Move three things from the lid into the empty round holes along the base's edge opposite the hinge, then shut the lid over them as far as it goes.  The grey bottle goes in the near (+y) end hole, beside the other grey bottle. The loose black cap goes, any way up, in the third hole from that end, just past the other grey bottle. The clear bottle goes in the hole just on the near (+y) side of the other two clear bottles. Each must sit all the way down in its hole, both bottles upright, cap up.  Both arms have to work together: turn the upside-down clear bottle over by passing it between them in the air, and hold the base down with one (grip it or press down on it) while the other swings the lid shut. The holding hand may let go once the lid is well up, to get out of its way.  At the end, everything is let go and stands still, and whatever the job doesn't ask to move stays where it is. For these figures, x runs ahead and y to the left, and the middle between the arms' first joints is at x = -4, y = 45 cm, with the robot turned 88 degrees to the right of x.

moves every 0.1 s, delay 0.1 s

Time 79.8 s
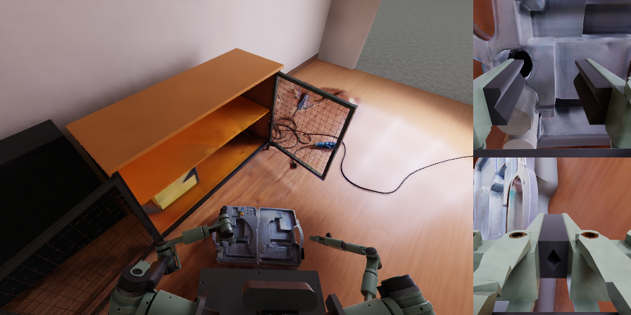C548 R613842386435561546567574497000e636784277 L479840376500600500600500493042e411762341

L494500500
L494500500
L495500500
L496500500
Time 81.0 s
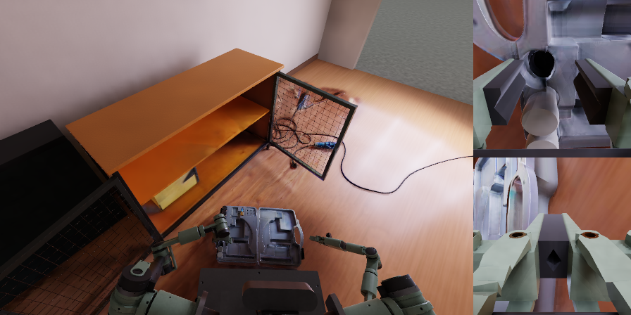C548 R613842386435561546567574497000e636784277 L474840377499600500600501493042e406762340

L498500500
L498500500
L497500501
L497500501
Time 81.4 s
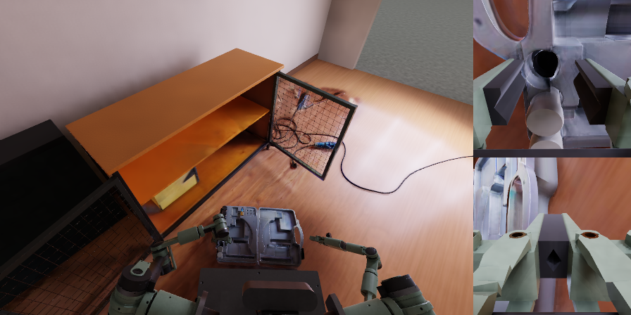C548 R613842386435561546567574497000e636784277 L473840377499600500600501493042e406762340

L498500500
L498500500
hold
hold
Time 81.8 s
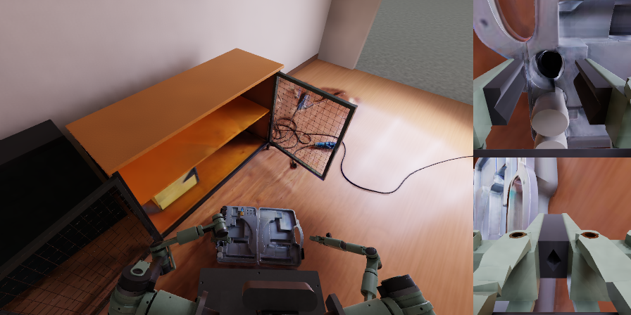C548 R613842386435561546567574497000e636784277 L472840377499600500600501493042e405762340

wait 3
L500501500
L500502500
L501503500
L501503500
L500502500
L500502500
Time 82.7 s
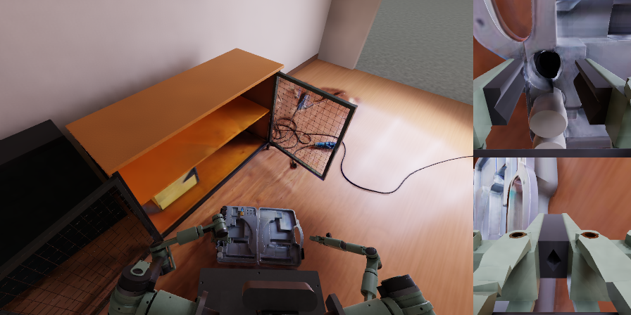C548 R613842386435561546567574497000e636784277 L472841377500600500600500493042e405762340

L501503500
L501503500
L500502500
L501502500
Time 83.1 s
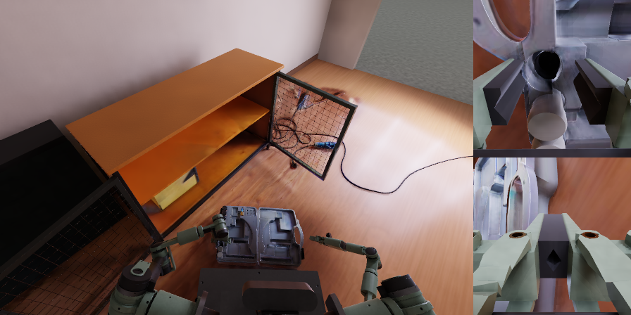C548 R613842386435561546567574497000e635784277 L472842377500600500600500493042e405762340

L500500500
L500500500
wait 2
R497504502
R493508505
R491509506
R492509506
R492510505
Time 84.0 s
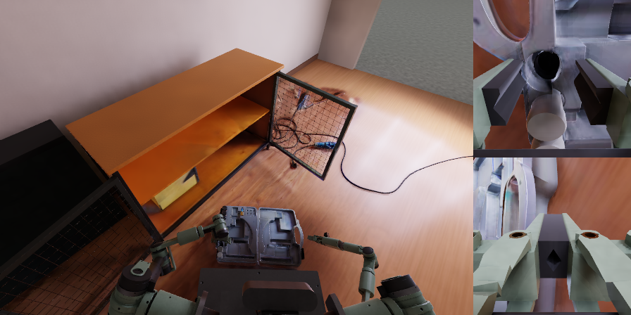C548 R610845388435561546567574497000e634784279 L472842377500600500600500493042e405762340

R492510505
R492508505500501500500
R493508505
R492509505
